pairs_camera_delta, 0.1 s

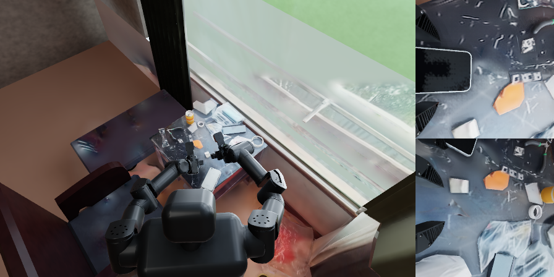R 59 94 1563, -24 7 97, 90 -37 25, 52. L -98 159 1590, -5 9 99, 99 -12 6, 87. Camera 1420, 0 -55 -83

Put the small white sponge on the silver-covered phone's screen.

R: position x=-28 y=-3 z=+3 rotation rx=+0.1 ry=+0.0 rz=+0.1 grip=-1 | L: position x=-3 y=-4 z=-15 rotation rx=-0.2 ry=-0.2 rz=-0.1 grip=+1
